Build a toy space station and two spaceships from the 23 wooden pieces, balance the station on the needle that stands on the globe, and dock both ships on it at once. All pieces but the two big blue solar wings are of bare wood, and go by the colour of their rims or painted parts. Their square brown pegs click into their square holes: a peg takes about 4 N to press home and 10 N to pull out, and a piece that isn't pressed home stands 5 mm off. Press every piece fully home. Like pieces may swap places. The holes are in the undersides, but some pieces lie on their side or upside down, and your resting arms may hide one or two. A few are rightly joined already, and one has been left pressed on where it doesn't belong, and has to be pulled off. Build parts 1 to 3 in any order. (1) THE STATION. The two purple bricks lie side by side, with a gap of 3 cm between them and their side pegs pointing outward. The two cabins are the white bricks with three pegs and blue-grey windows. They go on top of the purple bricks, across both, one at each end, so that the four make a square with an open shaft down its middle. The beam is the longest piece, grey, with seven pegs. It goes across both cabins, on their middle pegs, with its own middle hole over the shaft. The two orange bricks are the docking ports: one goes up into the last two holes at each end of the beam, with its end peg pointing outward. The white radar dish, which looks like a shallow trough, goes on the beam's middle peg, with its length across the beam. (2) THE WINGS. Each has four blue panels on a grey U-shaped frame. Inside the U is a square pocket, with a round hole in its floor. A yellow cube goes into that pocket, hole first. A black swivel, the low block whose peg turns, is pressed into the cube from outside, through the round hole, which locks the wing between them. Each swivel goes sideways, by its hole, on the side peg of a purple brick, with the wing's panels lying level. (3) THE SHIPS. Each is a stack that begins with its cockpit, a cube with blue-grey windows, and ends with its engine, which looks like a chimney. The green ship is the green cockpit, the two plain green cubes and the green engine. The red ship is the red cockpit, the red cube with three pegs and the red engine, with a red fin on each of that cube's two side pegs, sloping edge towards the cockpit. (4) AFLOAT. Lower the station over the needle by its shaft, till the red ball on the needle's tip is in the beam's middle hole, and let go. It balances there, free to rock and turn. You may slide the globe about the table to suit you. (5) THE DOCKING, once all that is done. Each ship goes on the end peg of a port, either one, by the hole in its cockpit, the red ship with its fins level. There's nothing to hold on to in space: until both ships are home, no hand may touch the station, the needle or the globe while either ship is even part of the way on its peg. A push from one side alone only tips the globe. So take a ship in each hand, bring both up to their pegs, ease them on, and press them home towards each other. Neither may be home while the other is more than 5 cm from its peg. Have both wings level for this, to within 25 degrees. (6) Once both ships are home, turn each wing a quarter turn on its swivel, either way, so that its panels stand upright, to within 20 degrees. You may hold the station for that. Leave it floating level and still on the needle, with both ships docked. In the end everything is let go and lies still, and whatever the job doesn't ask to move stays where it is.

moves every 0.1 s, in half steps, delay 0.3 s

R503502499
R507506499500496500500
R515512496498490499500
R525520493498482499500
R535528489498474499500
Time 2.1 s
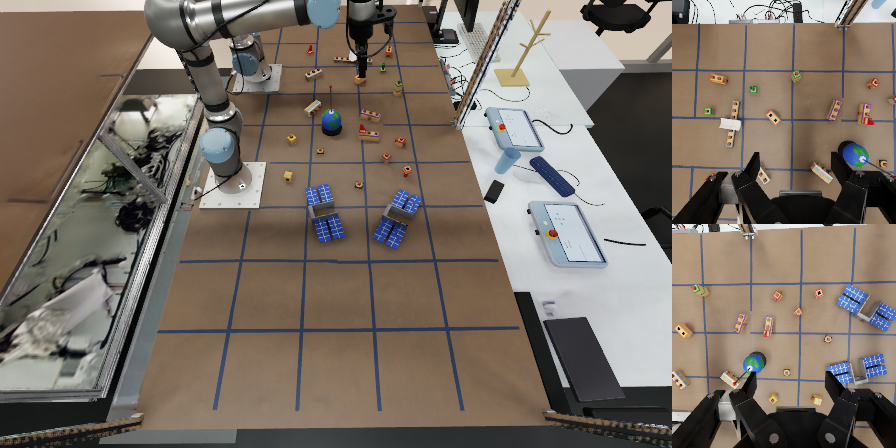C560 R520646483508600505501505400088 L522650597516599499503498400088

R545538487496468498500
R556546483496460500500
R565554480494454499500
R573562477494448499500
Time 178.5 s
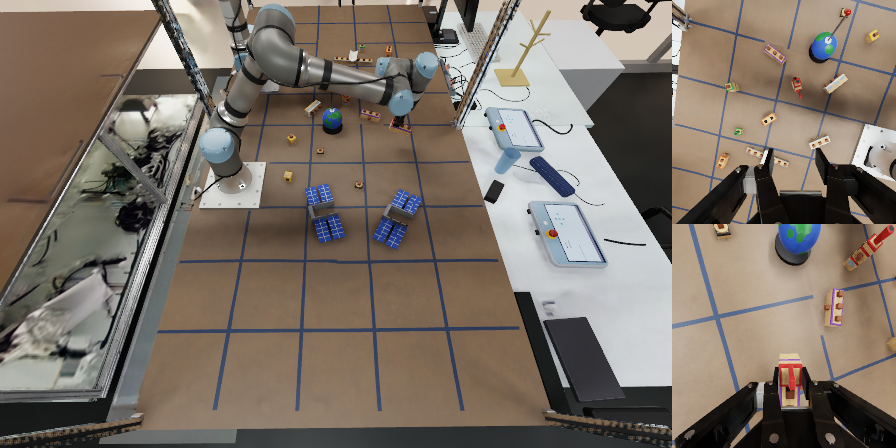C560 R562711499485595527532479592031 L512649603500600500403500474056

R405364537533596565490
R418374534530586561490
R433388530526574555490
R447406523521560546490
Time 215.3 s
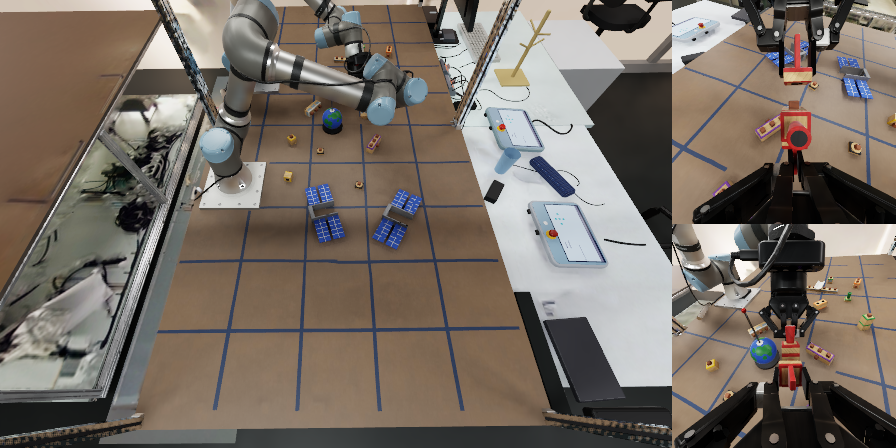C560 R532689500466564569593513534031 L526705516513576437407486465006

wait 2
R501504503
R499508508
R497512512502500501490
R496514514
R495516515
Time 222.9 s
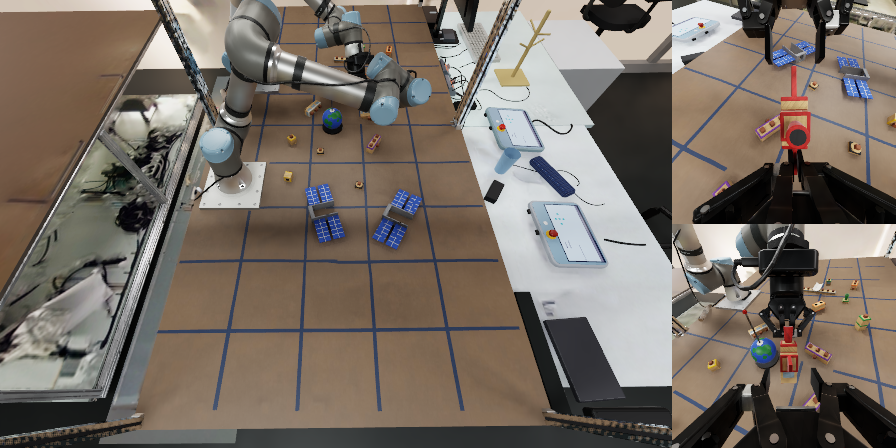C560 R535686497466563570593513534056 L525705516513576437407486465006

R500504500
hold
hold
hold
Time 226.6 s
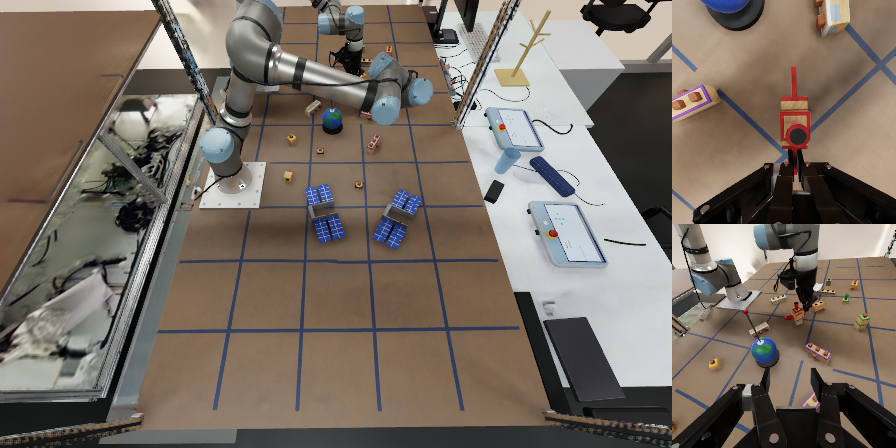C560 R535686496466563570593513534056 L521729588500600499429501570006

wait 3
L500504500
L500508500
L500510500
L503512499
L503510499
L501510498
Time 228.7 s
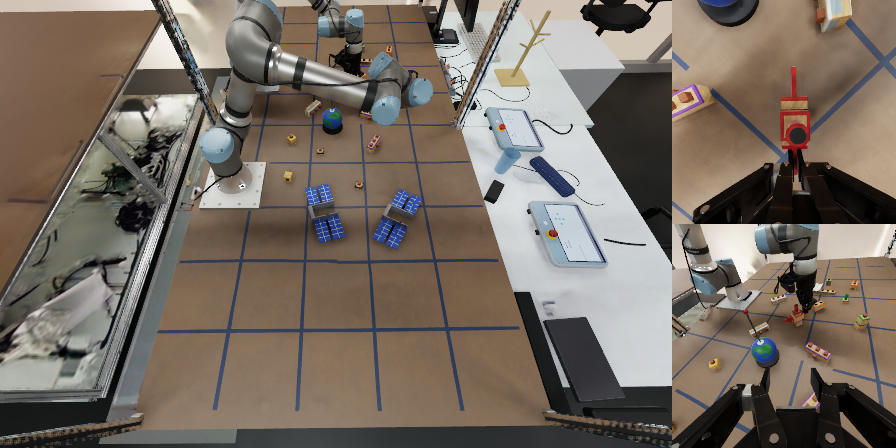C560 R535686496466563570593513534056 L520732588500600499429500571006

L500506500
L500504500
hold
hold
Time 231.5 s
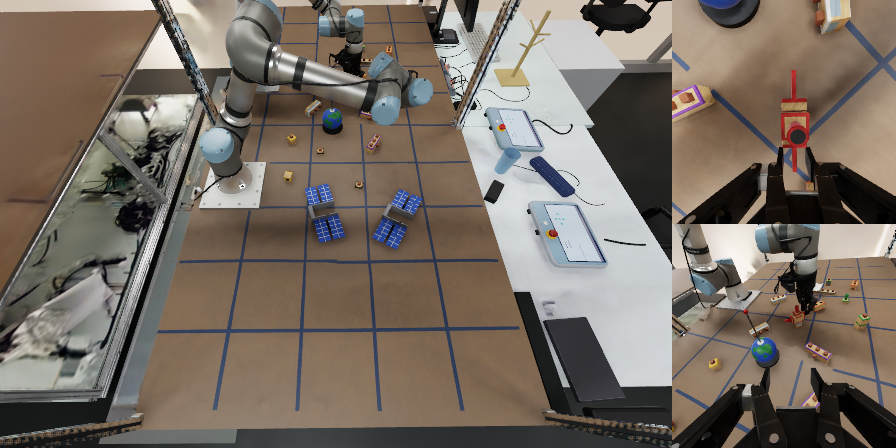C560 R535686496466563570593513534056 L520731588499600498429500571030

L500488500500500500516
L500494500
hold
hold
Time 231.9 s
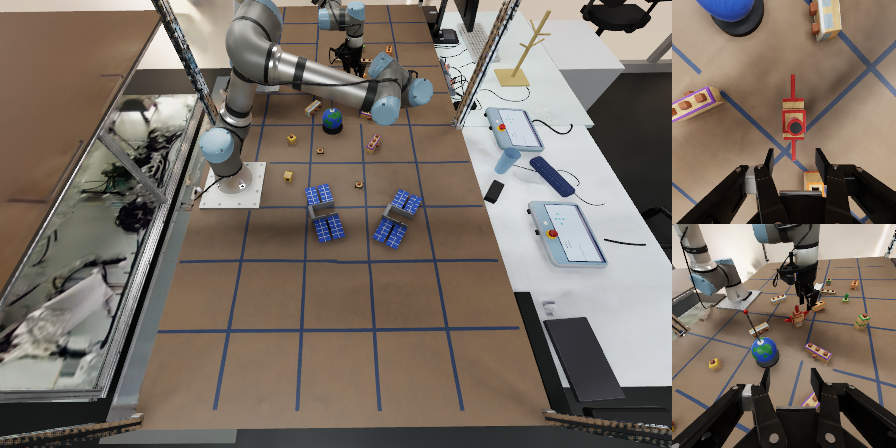C560 R535686496466563570593513534056 L520725588499600498429500571056

hold
hold
hold
L515502511500494500500
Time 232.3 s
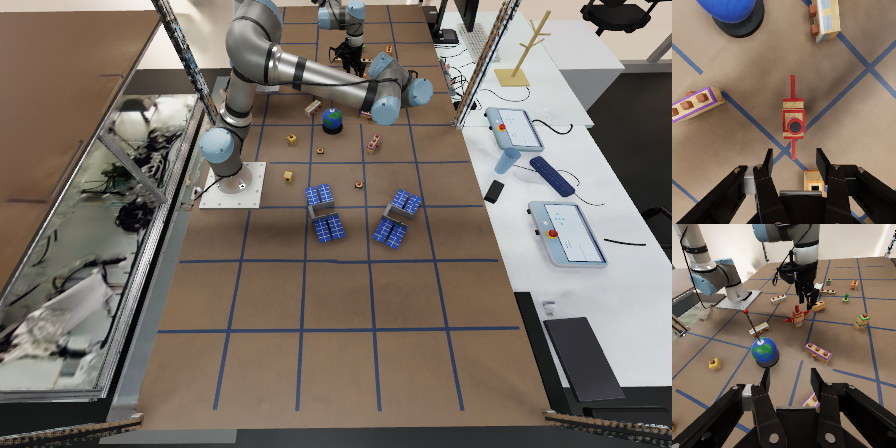C560 R535686496466563570593513534056 L521724588499600498429500571057

L555502539501478498500
L611504585501452498500
L665510642502426501500
L704518693502406501500
L667518667502422501500
L671526694502414501500
L659532707502414501500
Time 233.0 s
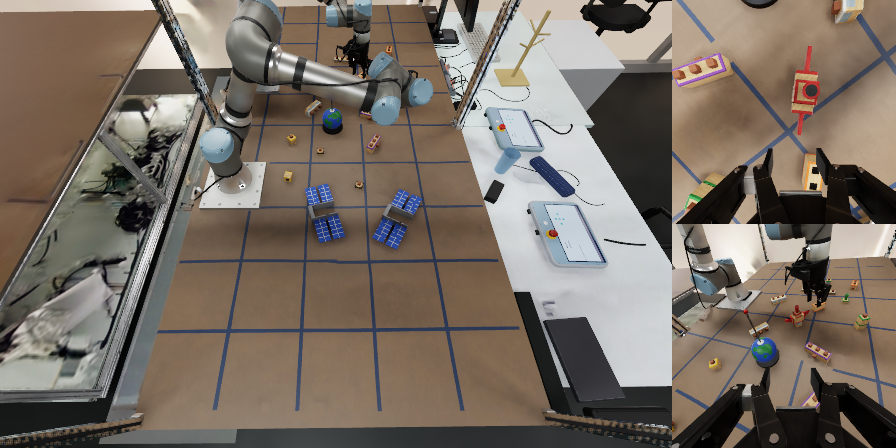C560 R535686496466563570593513534056 L532724597500600499418501558057

L620528666502432501500
L606530666502434501500
L578526632502448501500
L552520595500464500500
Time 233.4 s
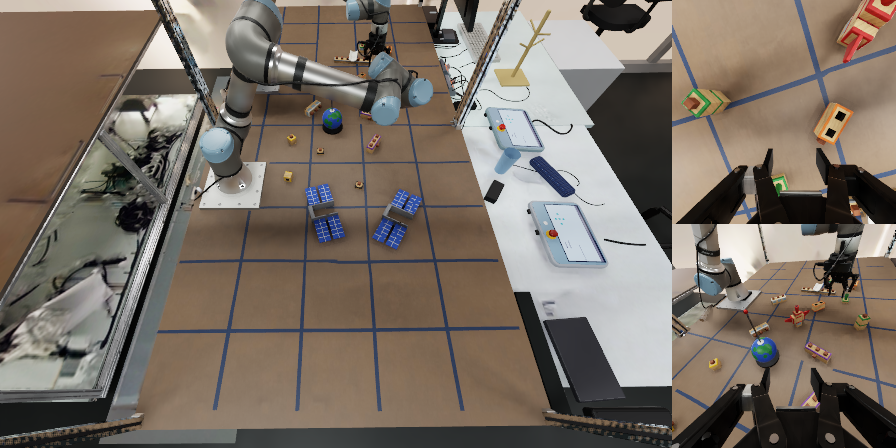C560 R535686496466563570593513534056 L554727619500600499403500525057

L532514562500476500500
L516510533500488500500
L508506517500494500500
L503506508
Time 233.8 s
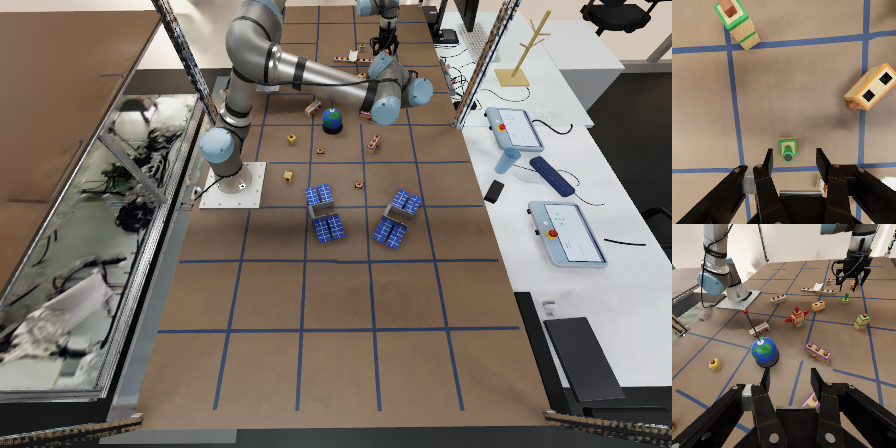C560 R535686496466563570593513534056 L564729636500600500400500503057

L501504503
L499504502
hold
hold
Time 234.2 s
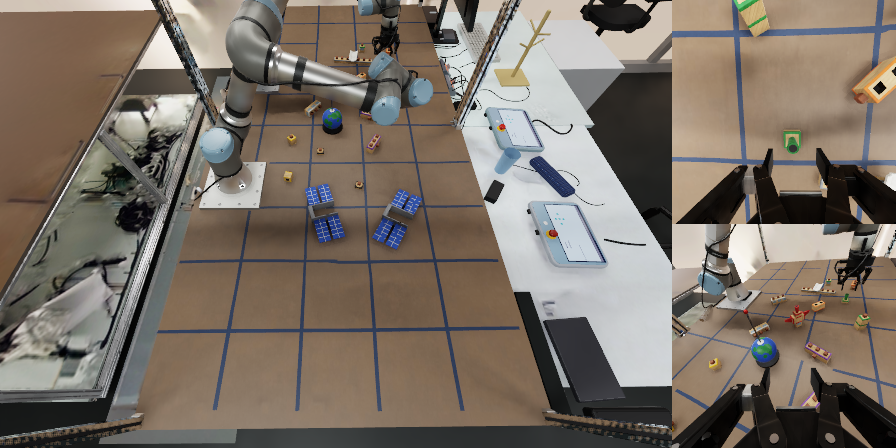C560 R535686496466563570593513534056 L566730639500600500400500499057

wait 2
L499508497
L501516498
L501518498
L501524498
L501526498
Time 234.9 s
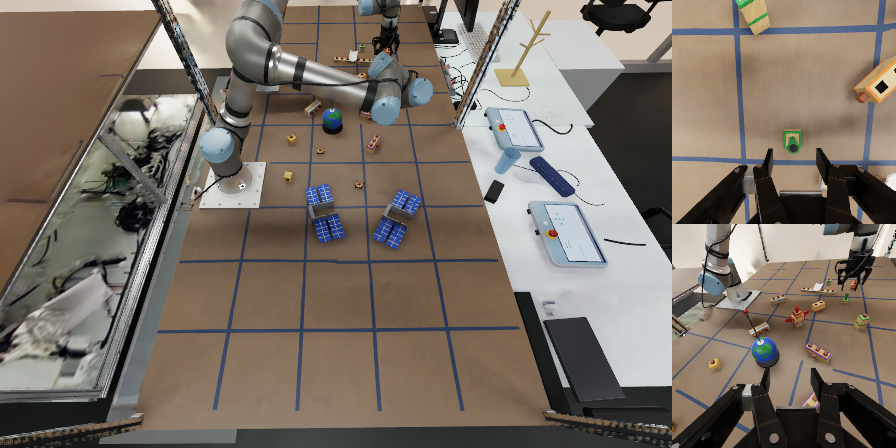C560 R535686496466563570593513534056 L566731639500600500400500499057

L501524498
L501524498
L501526498
L501524498
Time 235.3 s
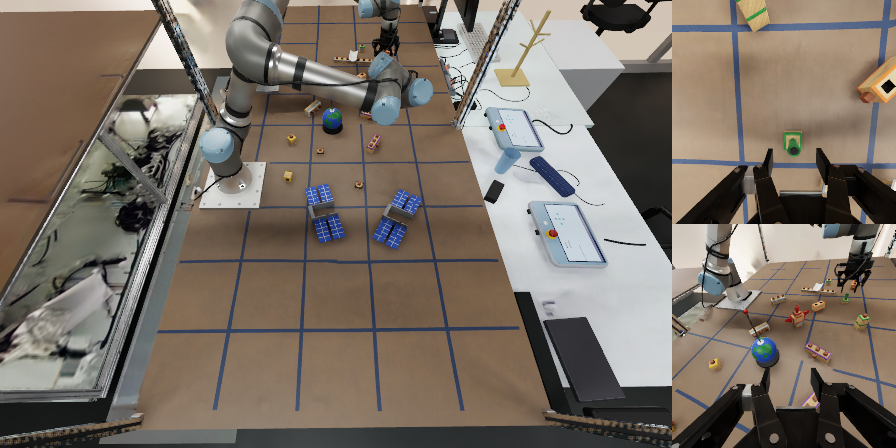C560 R535686496466563570593513534056 L566733640500600500400500499057

L499524497
L499522497
L499520497
L499520497
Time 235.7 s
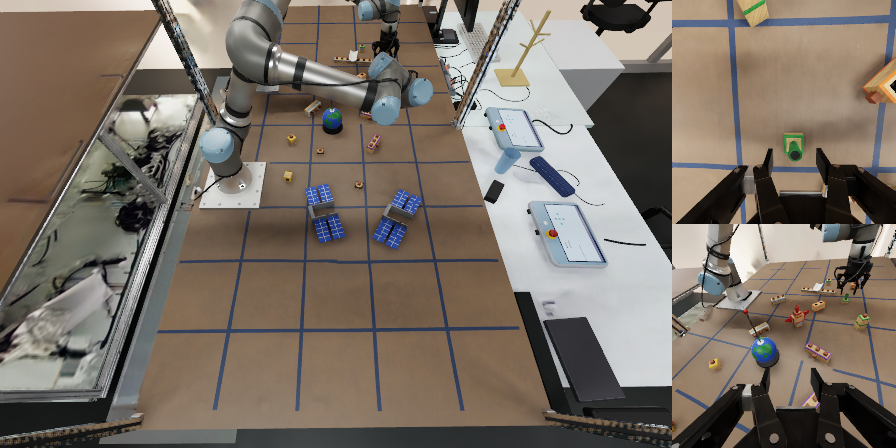C560 R535686496466563570593513534056 L566736640500600500400500499057

L499518497
L499516497
L499516497
L501514498
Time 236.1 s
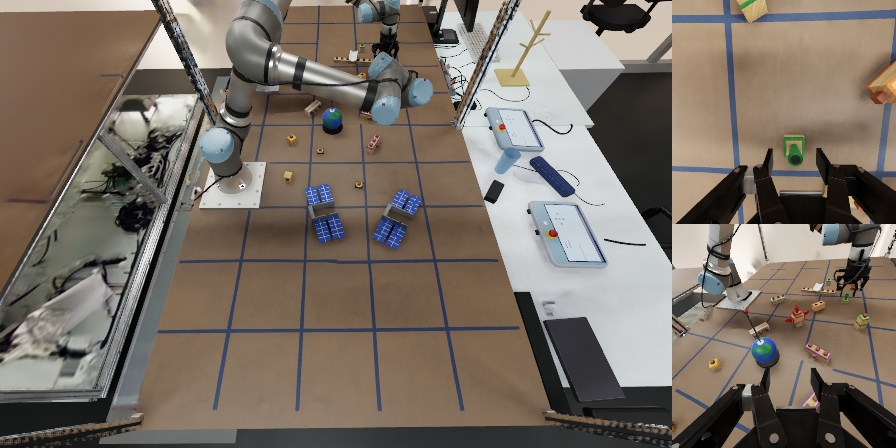C560 R535686496466563570593513534056 L566739639500600500400500499057

L501512498
L501512498
L498510499
L498510499
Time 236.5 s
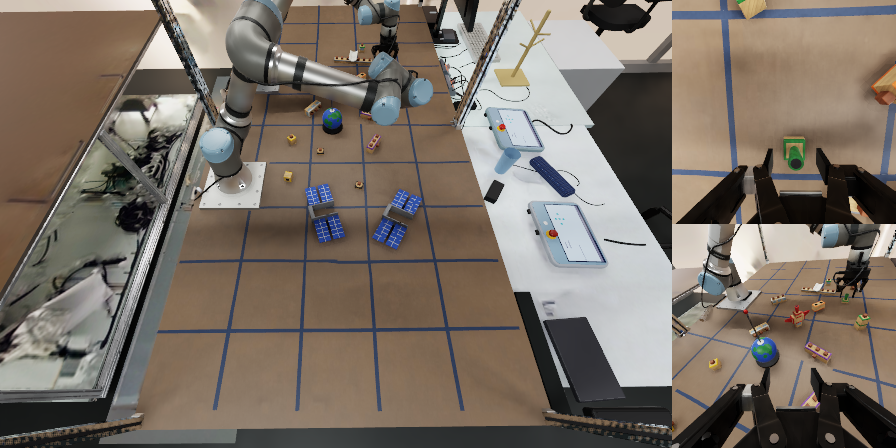C560 R535686496466563570593513534056 L566740639500600500400500499057

L498510499
L498508499
L498508499
L499508497
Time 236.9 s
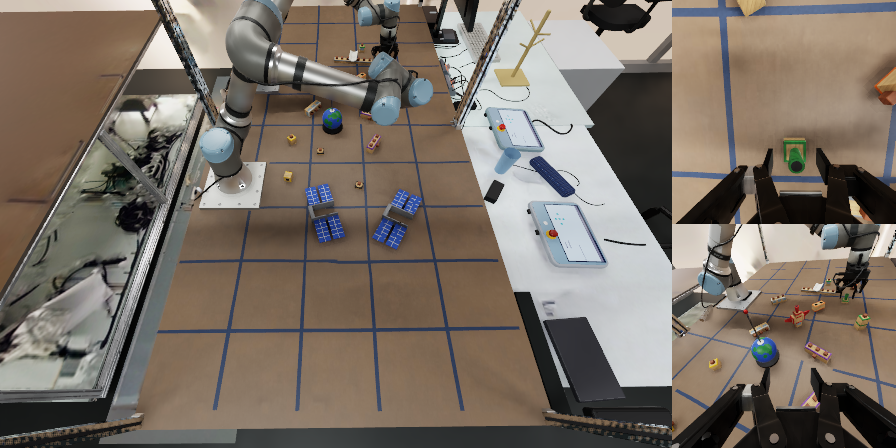C560 R535686496466563570593513534056 L566742639500600500400500499057

L501508498
L501508498
L501508498
L500508500
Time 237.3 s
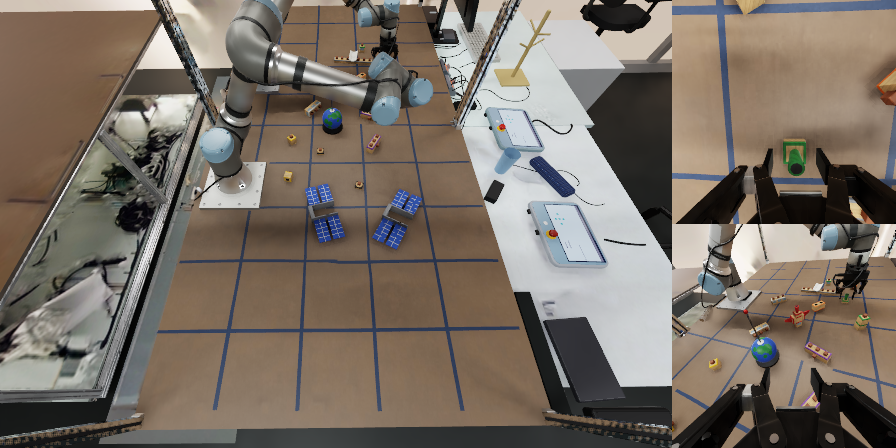C560 R535686496466563570593513534056 L566743639500600500400500499057

L500508500
L498506499
L498504499
hold
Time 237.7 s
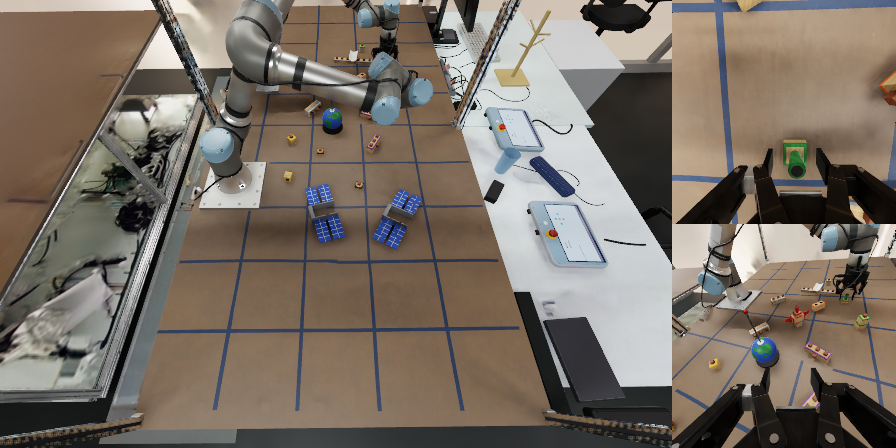C560 R535686496466563570593513534056 L566744639500600500400500499057

hold
hold
L501502498500502500460
L501502498500502500460
L501500498500502500460
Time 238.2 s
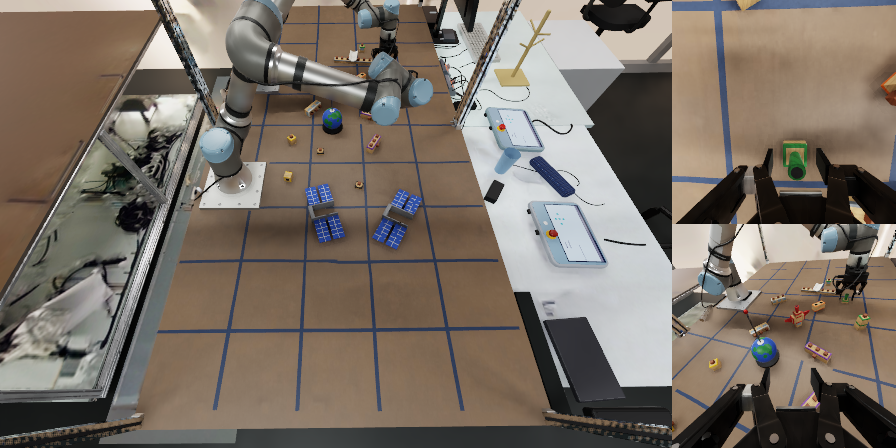C560 R535686496466563570593513534056 L566744639500600500400500499057

hold
L500500500500500500460
L500500500500500500469
L500500500500500500469
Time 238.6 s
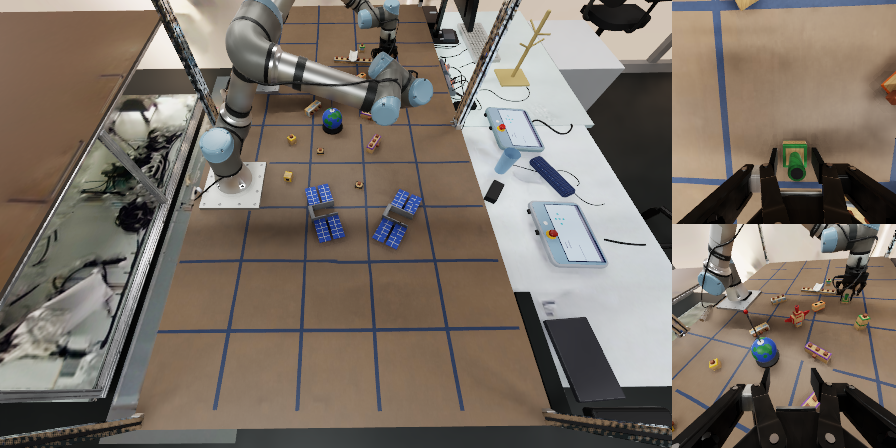C560 R535686496466563570593513534056 L566744639500600500400500499039

L500500500500500500469
hold
hold
hold
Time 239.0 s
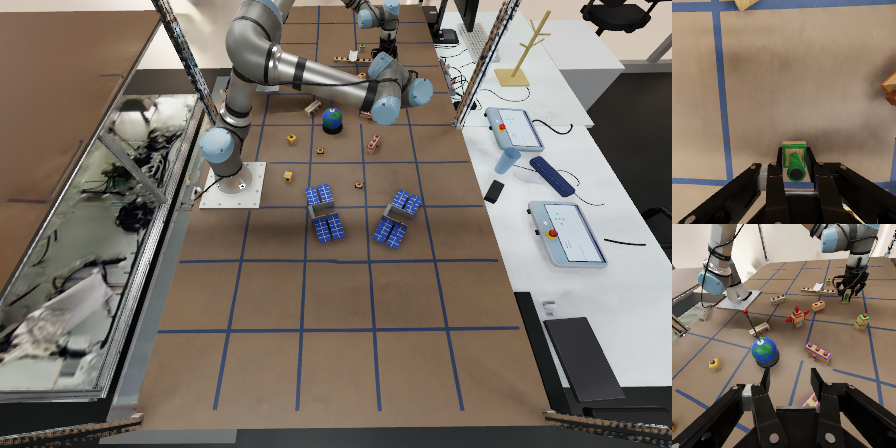C560 R535686496466563570593513534056 L566744639500600500400500500031

hold
L500460500
L500420500
L500420500
L502430501
L502456501
L502474501
L502486501
hold
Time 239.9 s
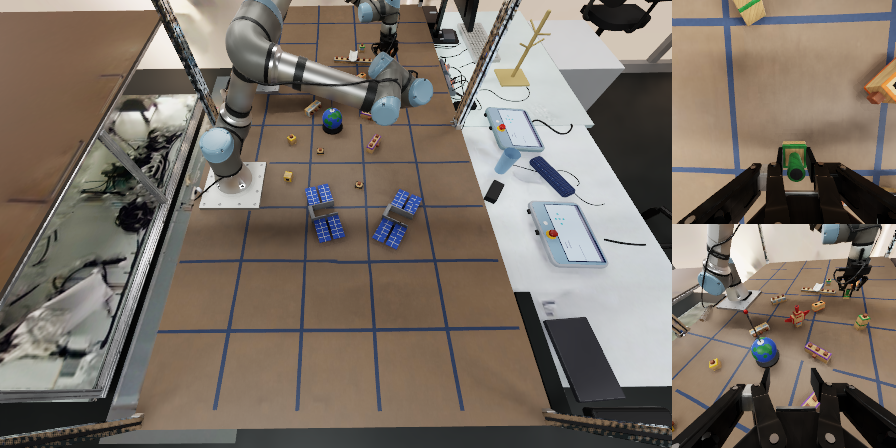C560 R535686496466563570593513534056 L566737639500600500400500500031

hold
L500508500
L500508500
L500508500
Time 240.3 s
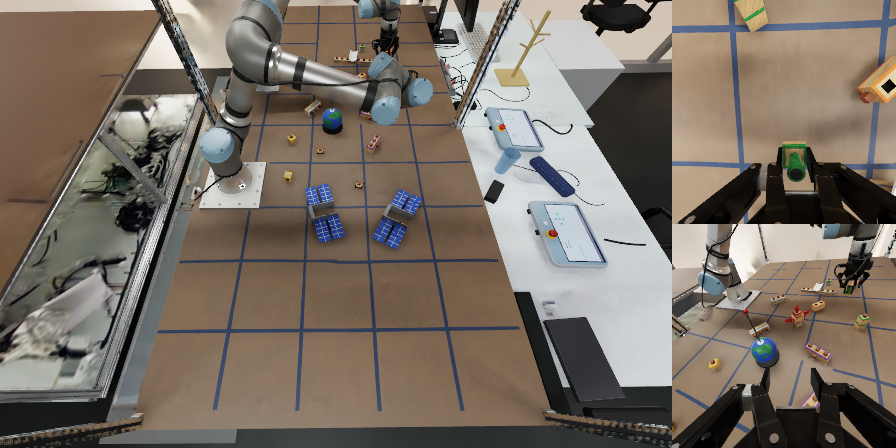C560 R535686496466563570593513534056 L566733639500600500400500500031

L500508500
L498510499
L498506499
L498504499
hold
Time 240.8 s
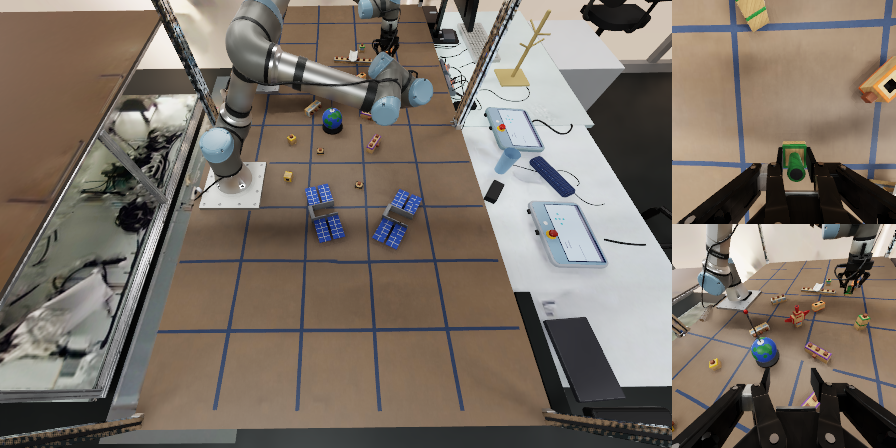C560 R535686496466563570593513534056 L566734639501600500400501500031

hold
hold
hold
L503496493500496500490
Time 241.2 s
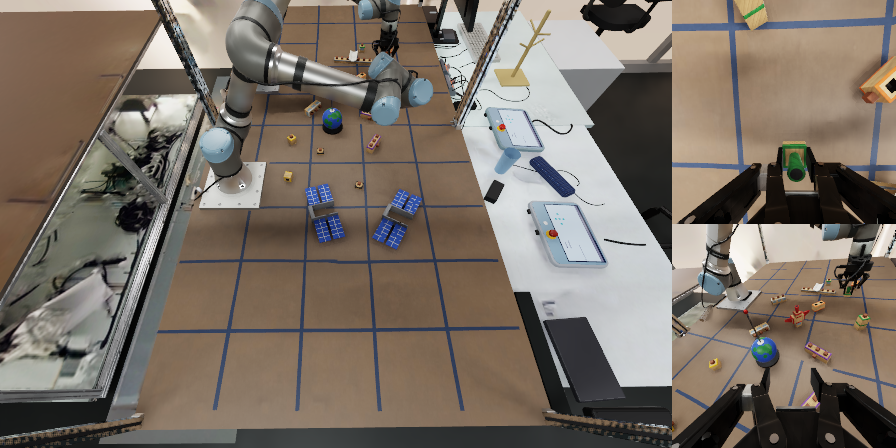C560 R535686496466563570593513534056 L566734639500600500400500499031

L514490473500492500490
L528482445500482500490
L544472410500472500490
L554464375500464500490
L561456345500456500490
L562450322500452500490
L557446309500448500490
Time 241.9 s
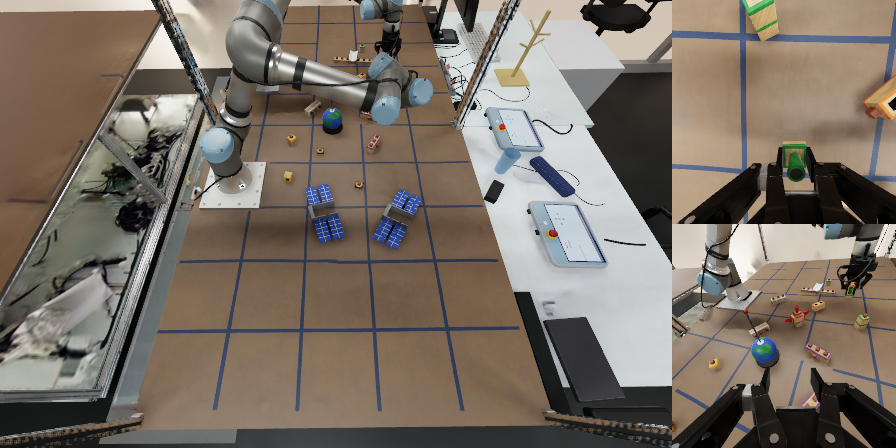C560 R535686496466563570593513534056 L569733633500600500400500493031

L549446308500450500490
L538450318500452500490
L527456344500460500490
L517468381500470500490
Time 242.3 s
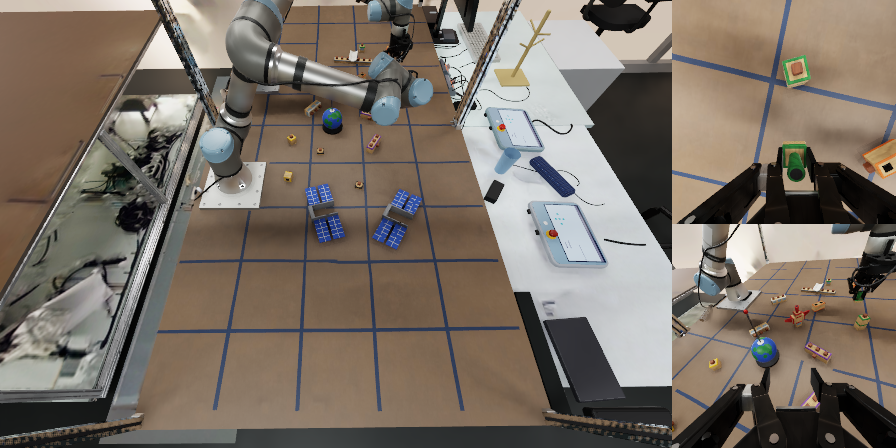C560 R535686496466563570593513534056 L576727613500600500403500474031

L510478422500480500490
L507488455500488500490
L504492476500494500490
L503496488
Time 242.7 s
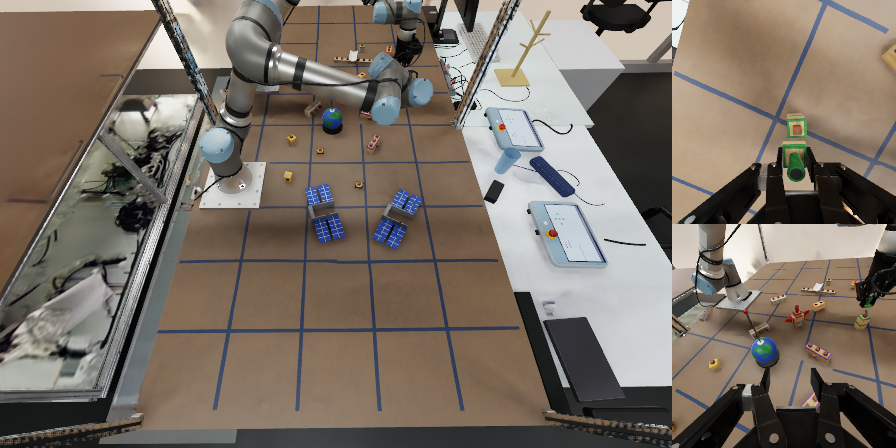C560 R535686496466563570593513534056 L580722594500600500410500457031

L502498494
hold
hold
hold
